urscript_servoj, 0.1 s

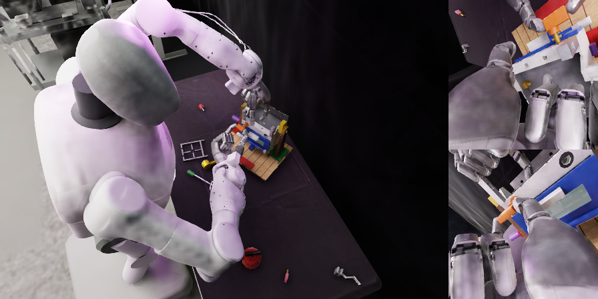R joints 59 -32 -2 85 98 7 -29, 452 68 168, 79 43 45, 47 -88 2, 30, tips -51 -74 196, -49 -115 197, -27 -77 96, -7 -80 91, 11 -88 81. L joints 131 -8 -62 76 6 15 -25, 508 59 206, -39 -34 -85, 73 45 -51, 67, tips -57 57 196, -57 136 197, -27 77 97, -6 80 92, 12 87 83. Camera 120 -559 1063, 22 52 -83, 92 -40 -1
servoj([1.0269, -0.5598, -0.0388, 1.4817, 1.7138, 0.1284, -0.5022]) # right
rq_move(172) # right
set_thumb([-0.051, -0.074, 0.196]) # right
set_index([-0.049, -0.115, 0.197]) # right
set_middle([-0.027, -0.077, 0.096]) # right
set_ring([-0.007, -0.080, 0.091]) # right
set_little([0.011, -0.088, 0.081]) # right
servoj([2.2941, -0.1390, -1.0816, 1.3318, 0.1107, 0.2574, -0.4389]) # left
rq_move(80) # left
set_thumb([-0.057, 0.057, 0.196]) # left
set_index([-0.057, 0.136, 0.197]) # left
set_middle([-0.027, 0.077, 0.097]) # left
set_ring([-0.006, 0.080, 0.092]) # left
set_little([0.012, 0.087, 0.083]) # left

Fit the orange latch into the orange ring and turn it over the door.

servoj([1.0292, -0.5543, -0.0369, 1.4742, 1.7172, 0.1246, -0.5007]) # right
rq_move(209) # right
set_middle([-0.027, -0.077, 0.097]) # right
rq_move(72) # left
set_index([-0.057, 0.135, 0.197]) # left
